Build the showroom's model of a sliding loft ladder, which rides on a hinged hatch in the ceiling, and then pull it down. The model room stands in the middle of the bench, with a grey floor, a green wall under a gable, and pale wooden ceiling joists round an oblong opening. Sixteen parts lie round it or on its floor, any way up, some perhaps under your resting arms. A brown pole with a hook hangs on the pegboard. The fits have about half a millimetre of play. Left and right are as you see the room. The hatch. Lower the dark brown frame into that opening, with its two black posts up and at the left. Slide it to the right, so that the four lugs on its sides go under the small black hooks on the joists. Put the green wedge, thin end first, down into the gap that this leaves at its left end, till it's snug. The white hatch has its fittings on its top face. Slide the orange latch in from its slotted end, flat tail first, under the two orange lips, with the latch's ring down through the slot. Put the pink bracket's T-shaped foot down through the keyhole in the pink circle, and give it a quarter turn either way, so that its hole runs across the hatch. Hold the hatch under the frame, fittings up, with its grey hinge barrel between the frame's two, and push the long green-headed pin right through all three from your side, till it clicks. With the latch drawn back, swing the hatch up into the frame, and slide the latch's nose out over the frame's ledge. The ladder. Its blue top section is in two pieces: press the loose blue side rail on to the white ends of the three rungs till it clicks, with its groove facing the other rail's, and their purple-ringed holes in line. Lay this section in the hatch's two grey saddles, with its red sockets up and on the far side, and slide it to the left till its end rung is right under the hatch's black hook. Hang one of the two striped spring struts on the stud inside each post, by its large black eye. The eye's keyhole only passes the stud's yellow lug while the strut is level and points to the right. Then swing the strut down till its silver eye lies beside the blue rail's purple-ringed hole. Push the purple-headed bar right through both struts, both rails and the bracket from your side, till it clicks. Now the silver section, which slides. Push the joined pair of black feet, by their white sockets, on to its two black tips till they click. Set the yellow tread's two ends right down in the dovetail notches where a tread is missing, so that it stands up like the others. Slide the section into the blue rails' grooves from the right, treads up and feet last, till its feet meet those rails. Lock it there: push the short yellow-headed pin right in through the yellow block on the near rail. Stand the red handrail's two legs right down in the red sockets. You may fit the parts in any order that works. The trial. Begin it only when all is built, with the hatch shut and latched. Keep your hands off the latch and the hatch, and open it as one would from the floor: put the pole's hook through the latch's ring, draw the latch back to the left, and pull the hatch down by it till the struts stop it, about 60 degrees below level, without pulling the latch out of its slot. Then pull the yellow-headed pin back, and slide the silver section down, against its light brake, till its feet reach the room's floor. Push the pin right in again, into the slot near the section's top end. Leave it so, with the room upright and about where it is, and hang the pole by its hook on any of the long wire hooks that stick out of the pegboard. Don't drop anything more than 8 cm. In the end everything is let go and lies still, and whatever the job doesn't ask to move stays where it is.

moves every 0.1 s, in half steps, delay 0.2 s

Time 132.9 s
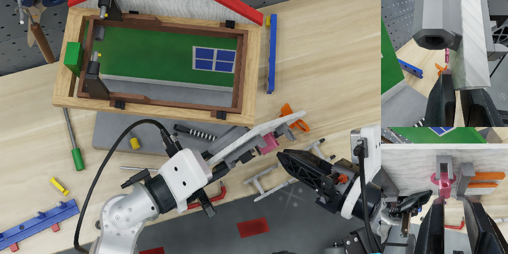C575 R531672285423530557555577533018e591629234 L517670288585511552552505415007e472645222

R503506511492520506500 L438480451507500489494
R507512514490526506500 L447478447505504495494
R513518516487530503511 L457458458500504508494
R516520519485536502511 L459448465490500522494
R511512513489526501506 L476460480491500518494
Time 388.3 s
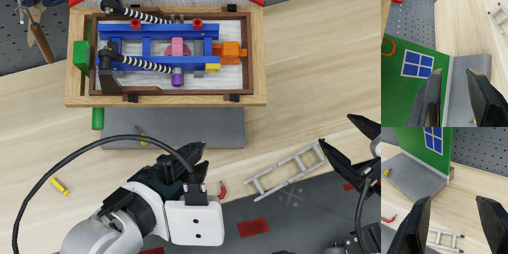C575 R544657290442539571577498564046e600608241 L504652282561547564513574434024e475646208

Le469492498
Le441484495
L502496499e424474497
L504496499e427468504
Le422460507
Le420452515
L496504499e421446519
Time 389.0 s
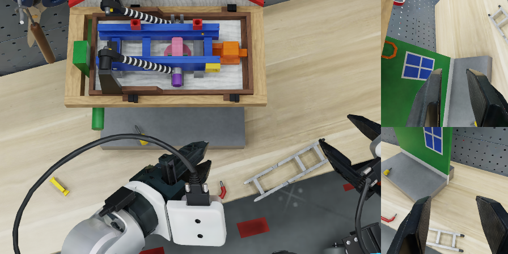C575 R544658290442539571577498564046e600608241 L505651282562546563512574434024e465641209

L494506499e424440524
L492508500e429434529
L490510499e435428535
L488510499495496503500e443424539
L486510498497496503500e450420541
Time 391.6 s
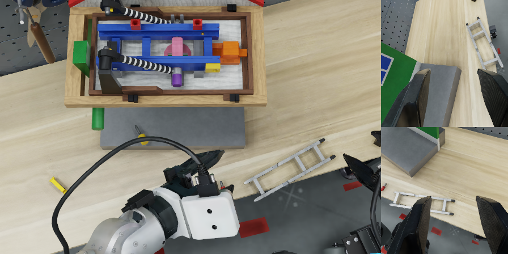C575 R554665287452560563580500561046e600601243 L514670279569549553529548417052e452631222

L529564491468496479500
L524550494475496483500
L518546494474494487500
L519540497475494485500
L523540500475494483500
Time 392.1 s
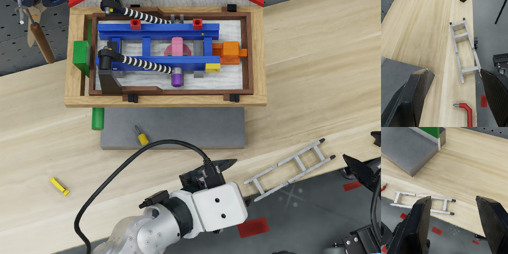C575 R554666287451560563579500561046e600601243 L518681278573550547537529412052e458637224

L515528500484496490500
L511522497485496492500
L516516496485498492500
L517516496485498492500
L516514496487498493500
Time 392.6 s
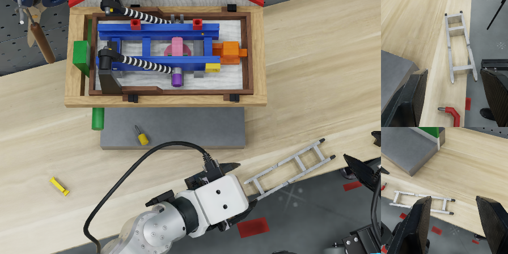C575 R554666287452561563579500561046e600601243 L521688278574551543543514411052e463640226

L516514496489498493500
L516512496489498493500
L516514496489498493500
L511508497493498494500
L509504498
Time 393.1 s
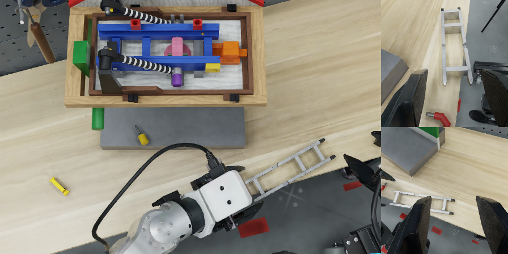C575 R554666287452561563579500561046e600601243 L523692278575552541546503411052e466642227

L509498496
L507500496
L509498496
L509498496
L507498496
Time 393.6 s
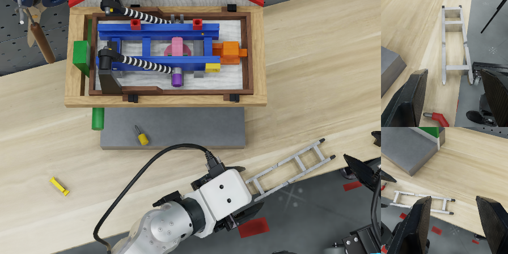C575 R554666287452561563579500561046e600601243 L524692278575551541547502412052e468642227

L505500497
L503500497
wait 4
L511508505
L522514510500496500500
L515516508
L510516509
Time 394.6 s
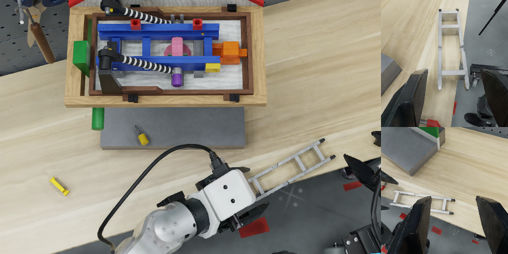C575 R554666287452561563580500561046e600601243 L527693278577550540547500412052e469643227

L512512511
L514516512
L506510508
L504510507
L506508508
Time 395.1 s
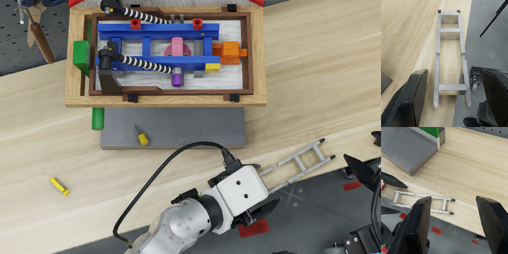C575 R554666287452561563580500561046e600601243 L530695279576550541548500412052e474644230

L508510508
L511510507
L509510506
L505508505
L500504502
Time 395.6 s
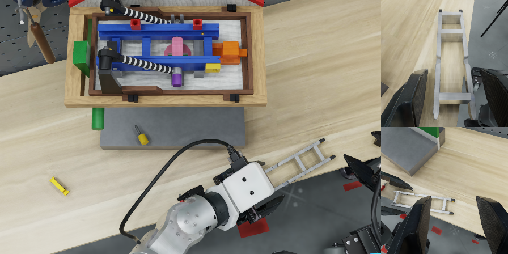C575 R554666287452561563580500561046e600601243 L532697281576550542548500412052e477644231

hold
hold
hold
hold
L500500502500502500460
L500500502500500500460
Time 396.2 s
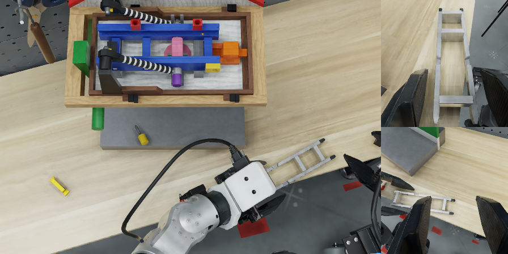C575 R554666287452561563580500561046e600601243 L532698281575551542548501412052e479644232

L500500502500500500462
L500500500500500500466
L500500500500500500466
L500500500500500500466
hold
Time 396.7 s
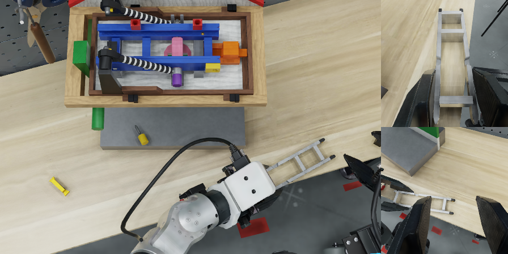C575 R554666287452561563580500561046e600602243 L532697281576550542548501412035e477644232

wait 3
R514506516506516501500 L501486496
R531510533512530503500 L501470494
R543516542514540502500 L506456493
R547516543514540502500 L512450493
R548516539514542502504 L507460512501500494490
R549516535514542502500 L500474533503500495490
R546518530512542501505 L496488532
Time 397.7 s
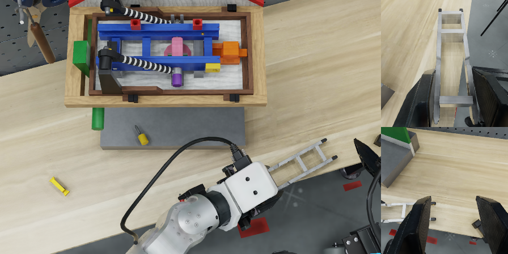C575 R562670293469554578593499538046e599610240 L532691280575551541547502412035e473643230

R545520526512542501500 L497492518
R543524519510542501505 L500494506
R542526515510542501500 L501494504
R537528509508542500505 L501494504
R534530503506542500500 L503492505
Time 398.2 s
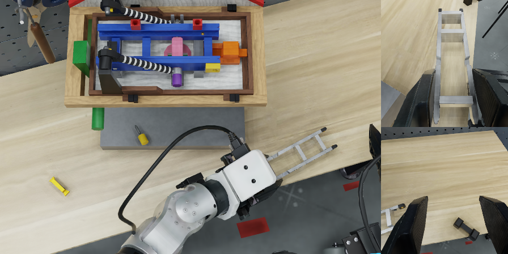C575 R571676297496549587600499505054e596621236 L531690284575551542547502412035e473643232

R526534496504542499500 L501494504
R521536491504544499500 L501496502
R512536485502542500500 L501496502
R509532482500536500500
R503522486500526498500
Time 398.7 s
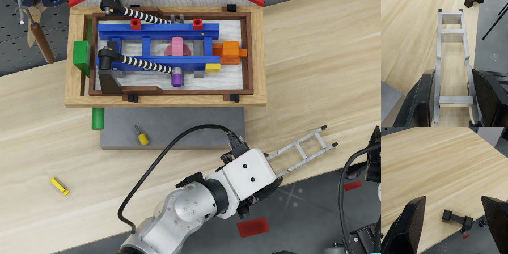C575 R576685295525548584596501471057e588632233 L531690284576550542548502412035e473643232

R499516487500520498500
R495512488500516498500
R492510490500512500500
R491508494502510500500
R491508494502510500500
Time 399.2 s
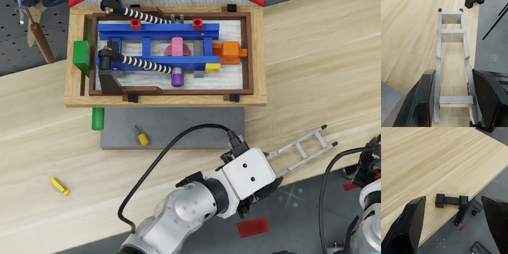C575 R576690291539549578590500456057e582638232 L531689284576550542548502412035e473643232

R489510493500510500500
R492508492500510500500
R493504496
R494500500
R493498502
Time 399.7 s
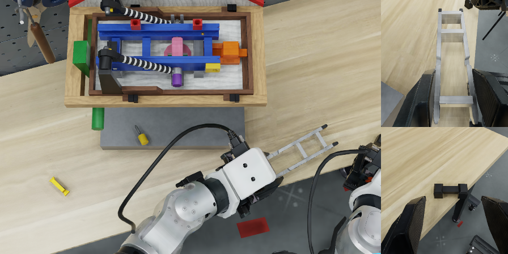C575 R575692289545550574586500448057e578640231 L531689284576549542548502412035e473643232

R491498502
R491498502
R491498502
R493498502
R496498501
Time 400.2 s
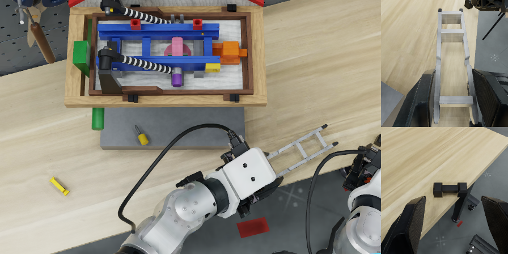C575 R574692289545549574586500448057e578640231 L531689284576549542548502412035e473643232

hold
hold
R504508509
R510516519
R517522523
R522520518
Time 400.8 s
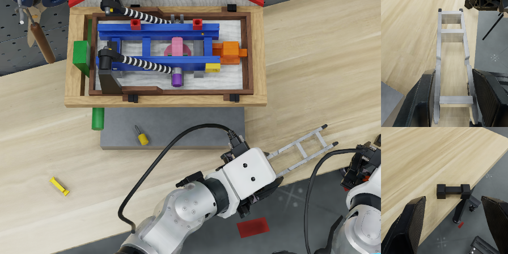C575 R574693291544549575586500449057e577641232 L531689284576549542548502412035e473643232

R521516516
R515510508
R513508507
R513508507
R514510512
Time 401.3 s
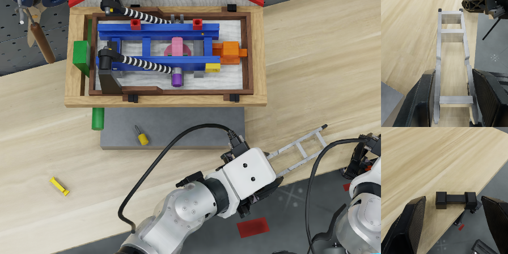C575 R576696294544549575586500449057e575642235 L531689284576549542548502412035e473643232

R514510512
R514510510
R511506505
R508504500
R506500500
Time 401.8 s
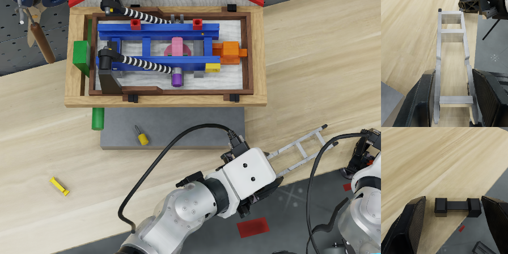C575 R578697297544549575586500449057e574642236 L531689284576549542548502412035e473643232

R504500499
R504500499
R504500499
R504500501
hold
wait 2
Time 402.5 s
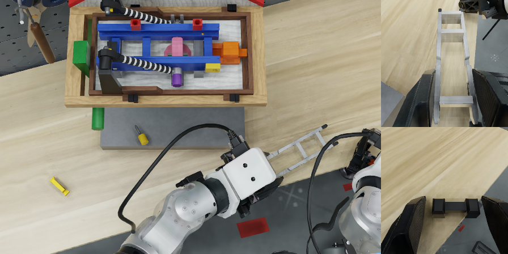C575 R578698297545549575586500449057e574642236 L531689284576549542548502412035e473643232

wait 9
R500500500500500500460
R500500500500500500460
R500500500500500500460
R500500500500500500460
R500500500500500500460
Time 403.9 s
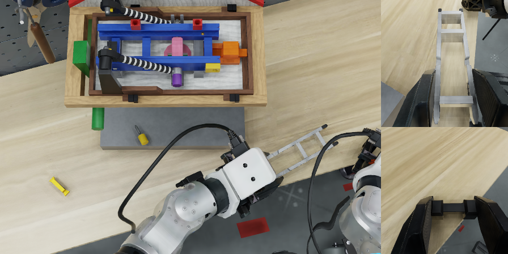C575 R579697297545549575586500448041e574642236 L531689284576549542548502412035e473643232

R500500500500500500460
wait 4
R500484498 L491502504487490493490
R501470494 L483502508476482488490
R498460491 L477502509468476481490
R493462488 L478502505464476479490
R492474500498486514490 L479500503464476479490
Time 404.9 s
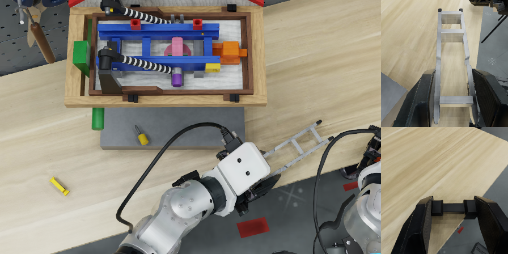C575 R580693296546549574585500448041e578640236 L530689286575549543555490417035e473643231

R491486512498476524490 L479498501465478477490
R487494517495472534490 L484494498465480475490
R481492520497472536490 L486490497464482472490
R473488516497470536490 L489486493464484470490
R467484514497470534490 L492484492466484471490
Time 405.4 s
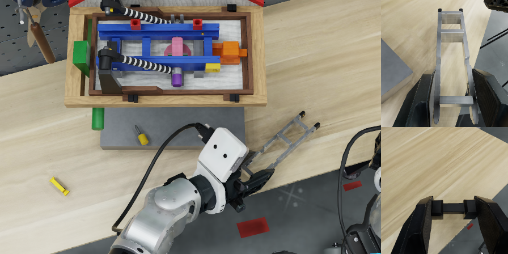C575 R579689299528555579591511460041e586634234 L527688286577547544562462431035e472643230

R464480511498470532490 L494480492467486469490
R462480511497470534490 L496474493469488467490
R461478509498468532490 L498468491470490463490
R459474508496468532490 L498464491473490462490
R457472506496468532490 L498458491473492460490
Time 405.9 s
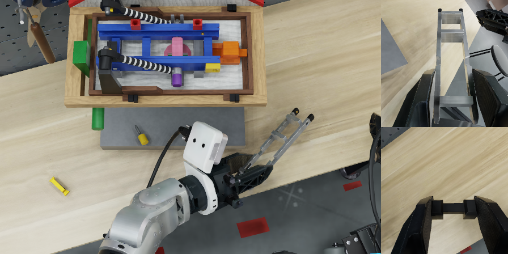C575 R571685302490559580592536484041e592627236 L526683285583537542555431453035e471643228

R458472504495470534490 L498456491475494461490
R460468504495470534490 L498450491475496459490
R463466507496470532490 L496444491478496457490
R467464508494470532490 L494438492480498456490
R469464509494472532490e498498514 L492434492483498454490
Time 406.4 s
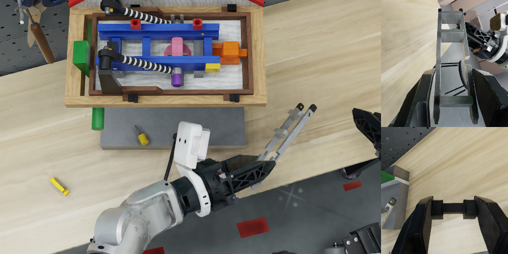C575 R562679303460556573583556503041e595622239 L526674284589522541536412468035e470643227

R472462512492472533490e494502517 L490430491483500454490
R475458516492472533490 L485426492485500453490
R479454519492472531490 L482420491490502452490
R483454518490472531490 L478418490491502452490
R479452517486472531490 L484446492494502467490
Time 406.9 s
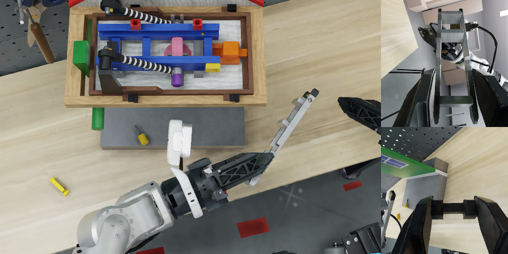C575 R552670305429544555562576519041e593621246 L524658282591493541502402480035e469643225

R478452515482472529490e472500553 L491472496496502484490
R475450508483472527490e471498550 L497492497
R470444505483472527490 L497498497
R471440501485474525490
R472452495486478521490
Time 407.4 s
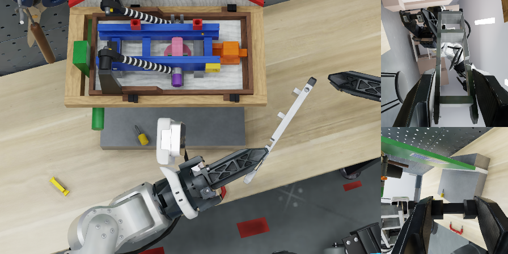C575 R544658309410529532537590524041e588620257 L523651282590482541489402482035e468643225

R479460495487482517490
R486472498493490513490
R490476499495494511490
R488476499495494511490
R485474502497492512490
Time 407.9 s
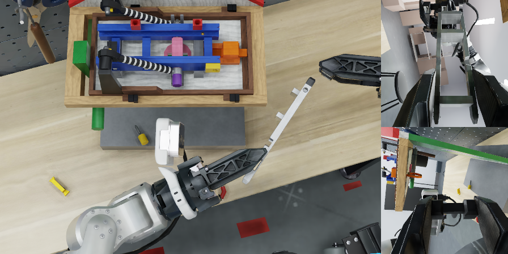C575 R539650307403520517523595520041e583617265 L522651281590482541489402483035e468643225

R487476503498494510490
R491480504498496510490
R491478504498496510490
R490478506500496508490
R491480504500496508490
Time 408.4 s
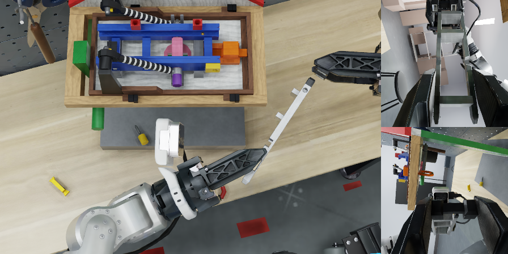C575 R536646307402513511515597518041e581617267 L522651281590482541488402483035e468643225

R493484502500498506490
R497488505
R499490506
R499490506
R499490506
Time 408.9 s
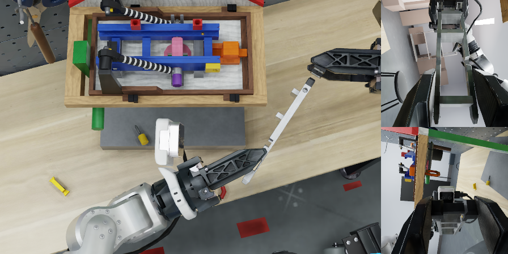C575 R535645307401511509513598518041e580616268 L522651281590482541488402483035e468643225

R499490506
R499490506
R499492506
R501494504
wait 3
R497502495
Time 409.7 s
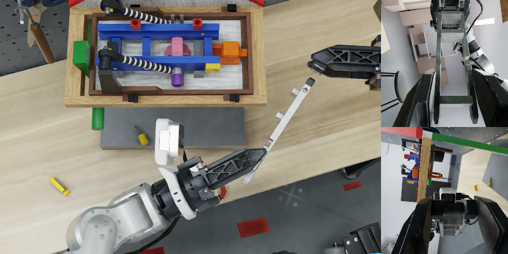C575 R535644307401510509512598518041e580616268 L522651281590482541488402483035e468643225

R496506491498500500490
R496506491
R496506491
R495508486499502498490
R497506489
R495498495
